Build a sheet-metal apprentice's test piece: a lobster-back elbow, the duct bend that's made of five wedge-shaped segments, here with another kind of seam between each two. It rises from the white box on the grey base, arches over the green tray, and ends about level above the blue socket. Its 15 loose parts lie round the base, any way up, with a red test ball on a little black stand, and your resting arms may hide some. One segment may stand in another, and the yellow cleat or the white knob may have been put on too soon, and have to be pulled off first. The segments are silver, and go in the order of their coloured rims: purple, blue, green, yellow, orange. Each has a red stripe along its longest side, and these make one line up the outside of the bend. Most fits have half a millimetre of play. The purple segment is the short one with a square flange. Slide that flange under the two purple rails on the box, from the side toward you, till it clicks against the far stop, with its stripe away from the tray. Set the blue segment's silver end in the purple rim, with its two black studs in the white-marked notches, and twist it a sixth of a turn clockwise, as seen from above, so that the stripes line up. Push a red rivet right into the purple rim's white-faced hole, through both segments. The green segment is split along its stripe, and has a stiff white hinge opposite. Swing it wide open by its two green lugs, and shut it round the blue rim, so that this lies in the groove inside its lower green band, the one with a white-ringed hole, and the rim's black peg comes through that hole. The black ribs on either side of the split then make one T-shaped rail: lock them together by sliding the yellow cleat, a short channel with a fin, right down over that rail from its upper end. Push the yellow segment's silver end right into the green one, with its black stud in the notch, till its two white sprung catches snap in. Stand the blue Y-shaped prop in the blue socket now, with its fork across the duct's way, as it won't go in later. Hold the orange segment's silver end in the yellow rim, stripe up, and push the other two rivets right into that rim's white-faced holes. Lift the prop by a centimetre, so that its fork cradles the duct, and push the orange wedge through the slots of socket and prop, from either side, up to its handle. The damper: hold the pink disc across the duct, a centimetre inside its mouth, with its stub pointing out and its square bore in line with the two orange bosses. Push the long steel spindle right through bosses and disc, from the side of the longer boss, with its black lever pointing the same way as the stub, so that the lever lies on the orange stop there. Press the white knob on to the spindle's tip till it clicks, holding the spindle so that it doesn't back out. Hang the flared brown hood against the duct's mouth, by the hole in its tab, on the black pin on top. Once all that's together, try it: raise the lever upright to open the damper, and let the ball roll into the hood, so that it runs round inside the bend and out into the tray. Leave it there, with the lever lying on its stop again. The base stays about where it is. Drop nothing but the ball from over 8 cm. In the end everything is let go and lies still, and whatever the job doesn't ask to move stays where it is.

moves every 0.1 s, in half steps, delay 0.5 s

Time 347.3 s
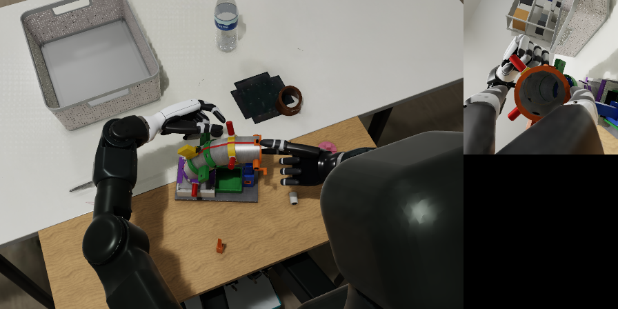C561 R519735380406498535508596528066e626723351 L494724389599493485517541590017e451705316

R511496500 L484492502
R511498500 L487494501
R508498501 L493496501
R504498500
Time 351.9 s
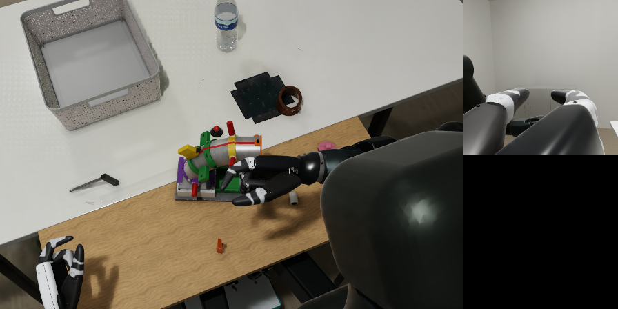C561 R499690330426474437435500576023e606709365 L430717320540433563422511562017e452746218

R486556475535480488500 Le516514509
R487558479535480488500 Le519516512
R488560487535480488500
R491562490535480488500
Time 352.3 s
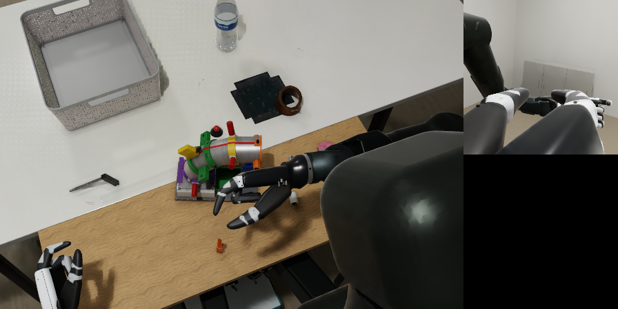C561 R497697322436494423425485564023e601704368 L429717319539432563421511561017e456748219

R493564497534480486500
R493568501535482484500
R493568512535484484500
R496568516535482484500 Le513510510
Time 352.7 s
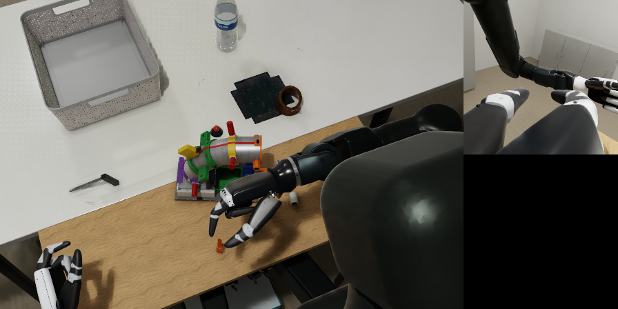C561 R495708319446515417416479551023e596701369 L429717319539433563421511560017e457749219

R495542511521488491500 Le513510510
R496540516521490491500e475496498
R499556523527488487500
R496546520520492489500
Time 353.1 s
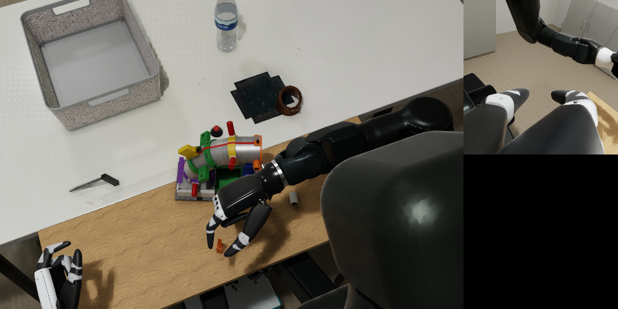C561 R495723319461542418408479532023e589696370 L429717319539433563421511560017e458750220

R497544523520492489500
R500552532527490487500
R498548532522492488500
R496544531522492488500
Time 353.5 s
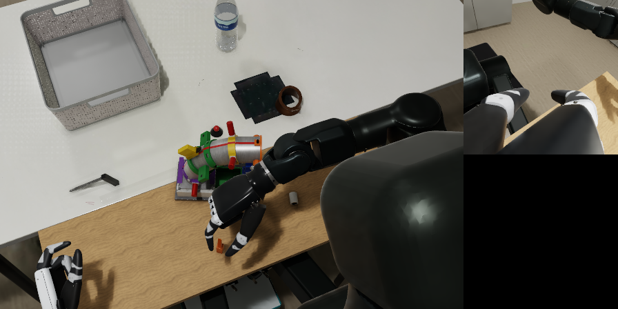C561 R495732322470556423405481523023e584694370 L429717319539433563421511560017e459751221

R496548535525490486500
R496544531523492486500
R493536521515494491500
R494532515510496496500 Le508506506
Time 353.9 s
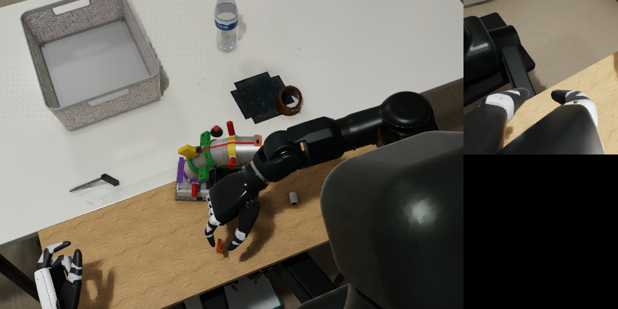C561 R495743328481571432402487514023e579692370 L429717319539433563421511560017e459751221

R497530514506498496500 Le508506506
R498526510e493522495
R498522510503498497500e495522496
R498522504
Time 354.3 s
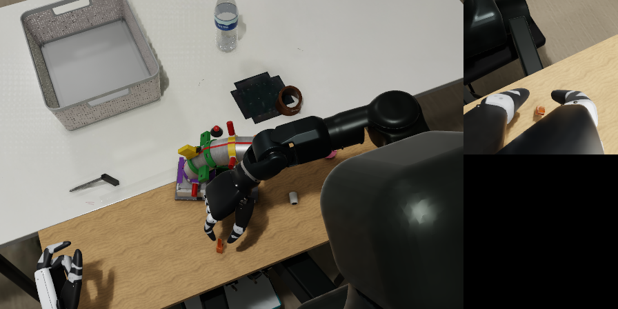C561 R495751334490580441401493508023e574691369 L429717319539433563421511561018e459751221

R498518504503500499500
R498516506
R497518507503500499500
R498516504
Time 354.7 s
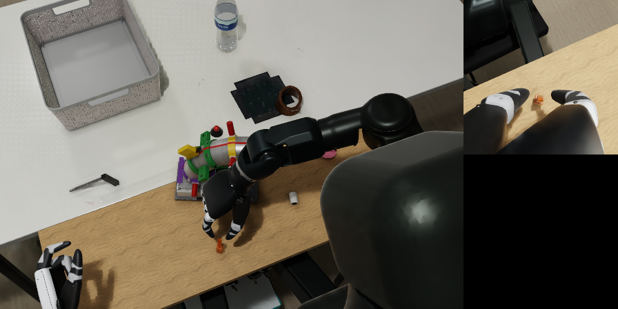C561 R495755337492583444400495506023e572692368 L429717319539433563421511560018e460752221

R500510500
R500506500
R500506500
R500506500
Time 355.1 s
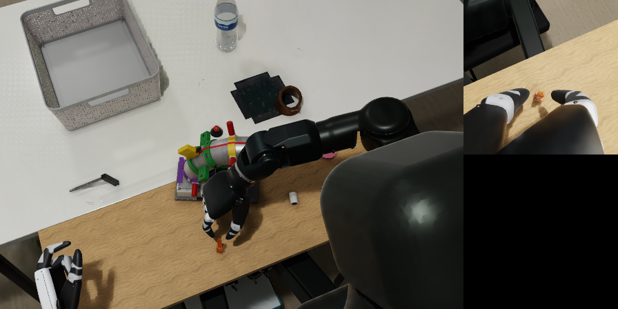C561 R494757338493583445400495506023e572694368 L429717319539433563421511560018e460752221

R500506500
hold
hold
hold
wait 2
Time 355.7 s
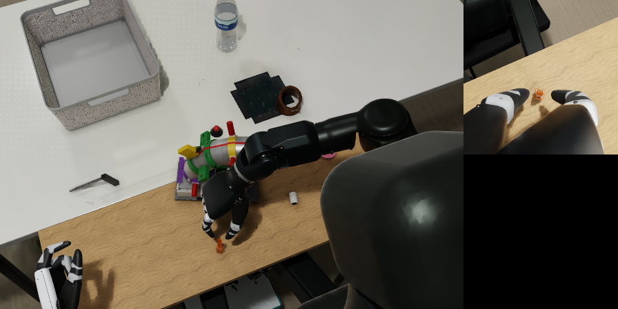C561 R494758338493584446400496506023e571695368 L429717319539433563421511561018e460752221

R501512498
R500520496501498498500
R499524493
R496514494
R498510495
R498512495
R500514496
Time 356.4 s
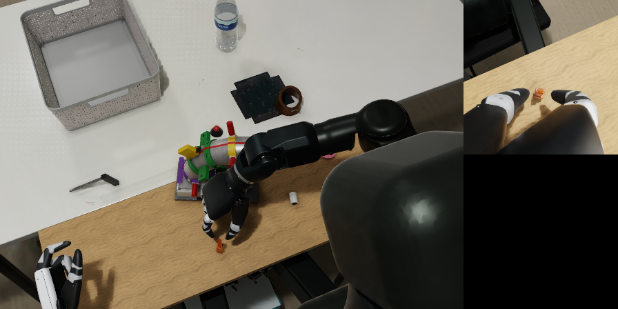C561 R495761338494584446400497506023e571696367 L429717319539433563421511561018e460752221

R500516496
R497516497
R499510497
R499502497
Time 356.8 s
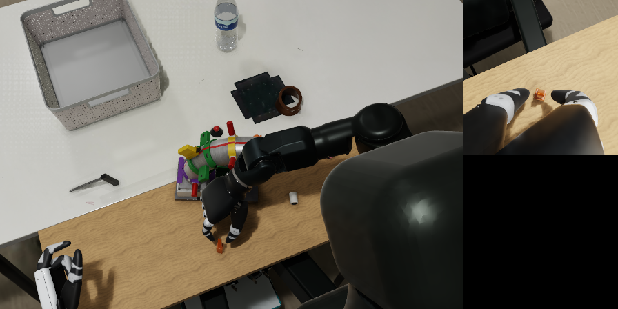C561 R494763338495584446400497505023e570698367 L429717319539433563421511561018e460752221

hold
hold
hold
R499498497502500501479
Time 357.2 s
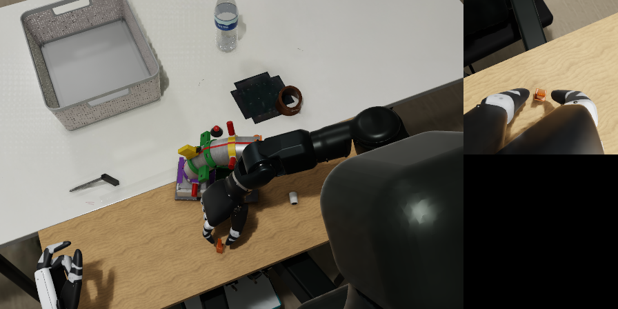C561 R494766337495584446400497505023e569700366 L429717319539433563421511561018e460752221

R498498499502500501479
hold
hold
hold
hold
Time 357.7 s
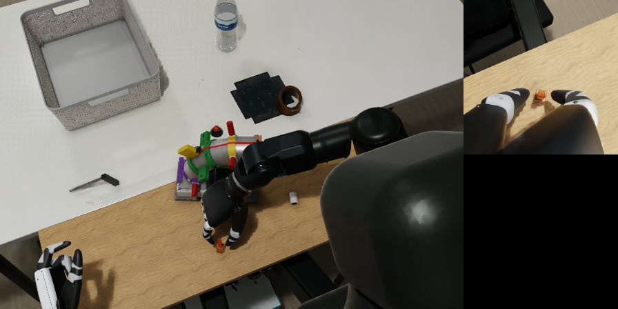C561 R494766337495584446400497505015e569700366 L429717319539433563421511561018e460752221

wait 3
R508476486 L500500500500500500507
R516450472 L500500500500500500507
R517442468 L500500500500500500505
R513450495510494513498
R511462509521492524498
R514464514525492528498
R517464518525492528498
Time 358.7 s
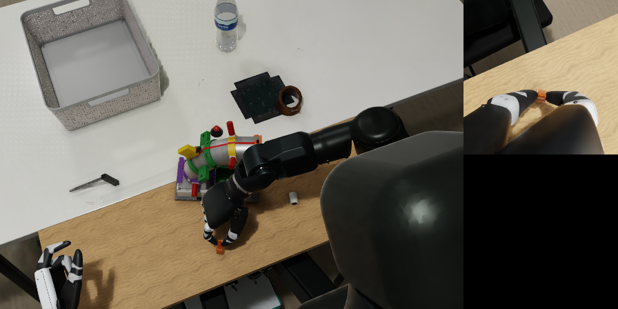C561 R495763333495584446400497505007e571698367 L429717319539433563421511561020e460752221

R516464519525490528498
R518468520524490527498
R516468519524490527498e552500504
R518470520524490525498e553504502
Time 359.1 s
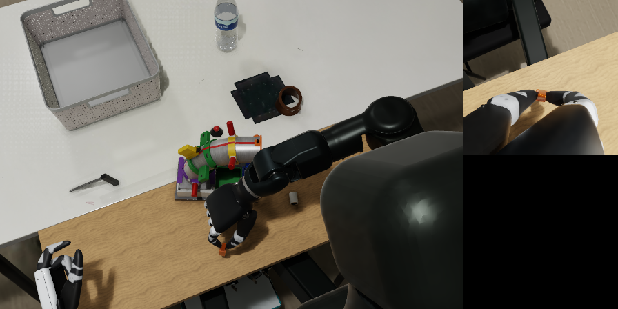C561 R497757332488588454401487500007e575694369 L429717319539433563421511561020e460752221

R517472518524490525498
R519474517524490525498
R519474517522490524498
R518476518523490522498
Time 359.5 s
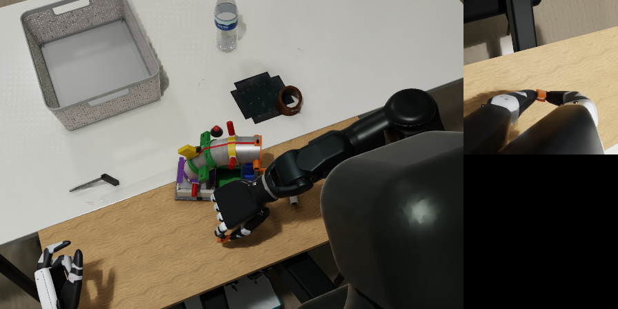C561 R499750336473591469406468488007e583691370 L429717319539433563421511561020e460752221

R518478518524490521498 L525500517497514501500
R517478516524488521498e545512495 L550500531494528504500
R514486512514492512498e536516495 L544500529496524505500
R515490511513492512498 L544498531498524506500
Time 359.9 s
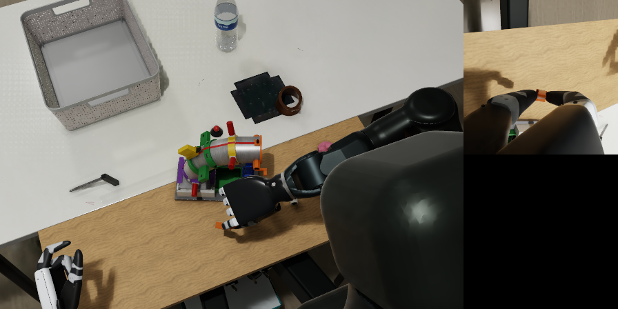C561 R500744339457589484415455473007e592691371 L429717319539433563421511561020e460752222

R514484512522488515498 L557500536496530505500
R513486510517492511498 L545500532497526503500
R513488510515492511498 L544498531497526503500
R513482512523488514498 L552500536494530504500
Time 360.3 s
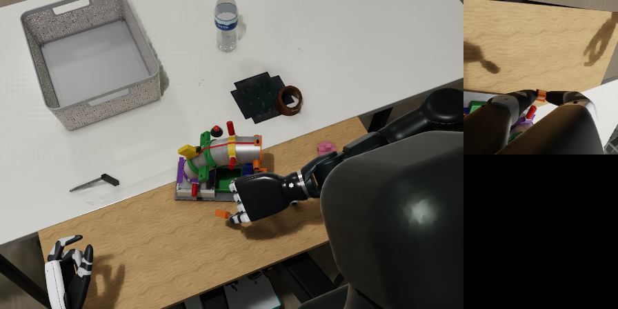C561 R503739342444583495426448457007e600691370 L436717323548435559429511569020e457751224

R513488510516490509498 L544498531497524503500
R515490511516490509498 L544496531498524504500
R514486514523488512498 L554500537496530505500
R514490512519492508498 L544498531497524503500
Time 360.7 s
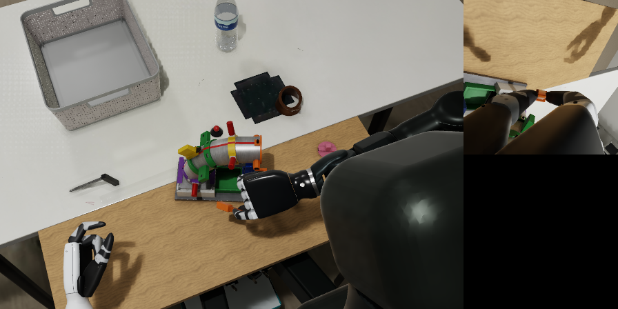C561 R504735344436577502435447445007e605691369 L445718329559438552442511580020e453750229

R514490514519492508498 L545494533498524504500
R512484513524488510498 L554498537496530505500
R512490513517492505498 L545498532497526503500
R514490514519492506498 L545494533498526504500
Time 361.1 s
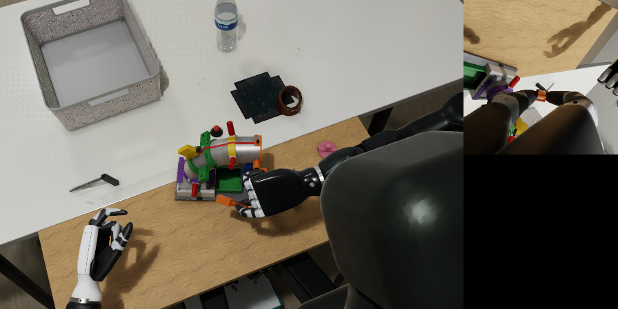C561 R505731346429570506445450434007e609691369 L454719334568441543455512588020e449750234

R513484516527488509498e522498494 L554498537496530505500
R511488515519492506498 L545498532496524505500
R509488519519492506498 L546492534498524504500
R509484519526488506498 L556496538497530503500
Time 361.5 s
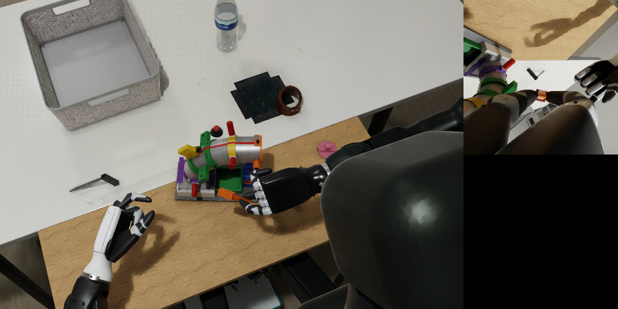C561 R507728347423563509454456423007e612690368 L464719340577444531472514595020e446748244

R510486517520492504498 L547498532497524503500e486478561
R509484519520494504498 L545494533498524504500e487474564
R508480516524492505498 L545498533496526505500
R508480518522492505498 L545498533496524505500
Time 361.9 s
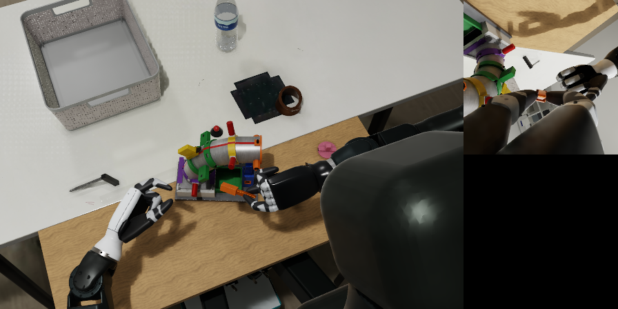C561 R508725348419557512463466414007e616689367 L472719346582447519488516598020e443746254

R503486514513496501498 L528492520499514502500
R503488514510498502498 L525494512500510500500
R503488510512496503498 L526496511499508502500
R504490512513496501498 L527498509497508501500
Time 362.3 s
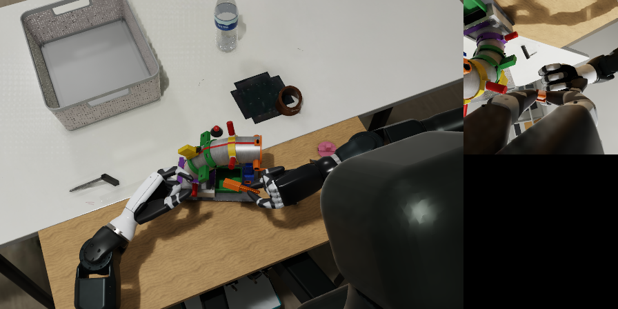C561 R510723350416552514471477407007e618687366 L482720352586449506505519598020e442743265

R502488512510498502498 L523498507499508502500
R501488509510498502498 L519500506e492488514
R501490507508498501498 L517500507500504500500e491486511
R501490509508498501498 L516500504499504502500
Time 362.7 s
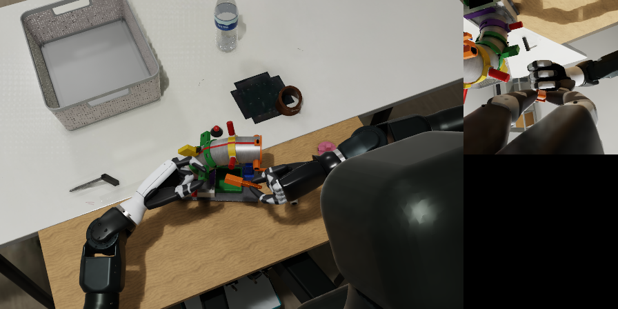C561 R511721352414549515476487404007e619685366 L488719356587450497515520597020e442741274

R501490509508500501498 L510498506499504502500
R501490509506500502498 L511498505
R501494507 L505498504
R500494504
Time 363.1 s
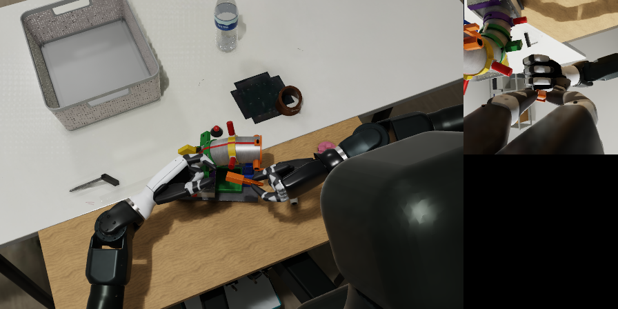C561 R511720352413547515479492403007e620684366 L492719357587450494519521596020e442740277

R500496506
R500496506
R500496506
hold
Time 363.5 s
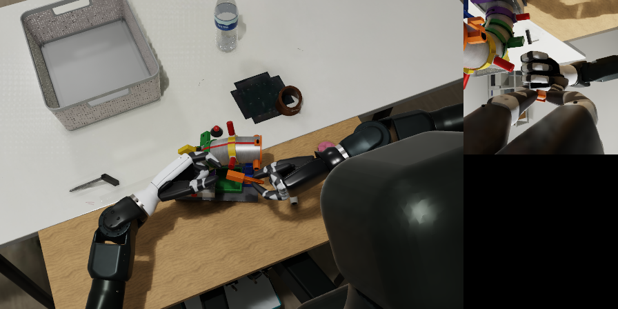C561 R512719353413546516480495402007e620683366 L494718357587451492521521596020e442739279

hold
hold
hold
L512500498
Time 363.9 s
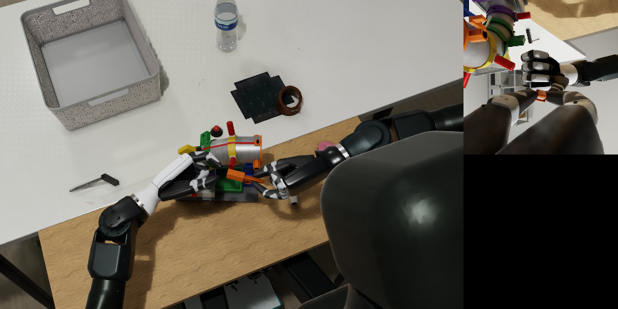C561 R512718354413546516480496402007e620683366 L494718357587452492521521596020e442738279

L519498497501500498500
L525498493
L517500496
L515502495501502498500
L514500497
L517500496e498500499
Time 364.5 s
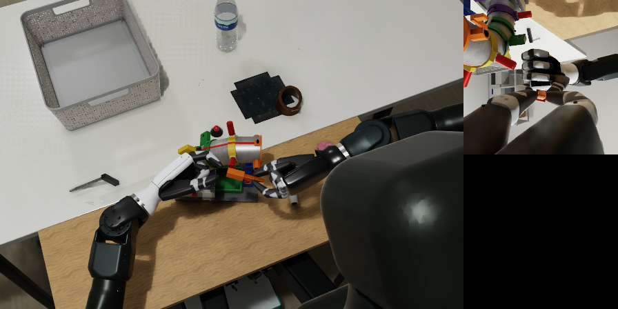C561 R512718354413546516480496402007e620683366 L495718358587451492520521596020e442739279

L517500496503500499500e496498498
L515500495
L508498497
L503500497
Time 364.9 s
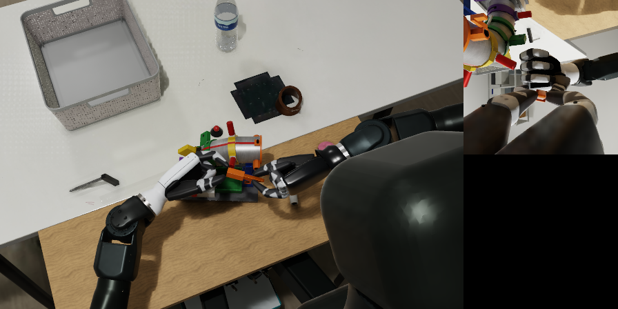C561 R512718354413546516480496402007e620683366 L498717357586450491521520596020e443739279

hold
hold
L501500498500500500475
L501500498500500500475
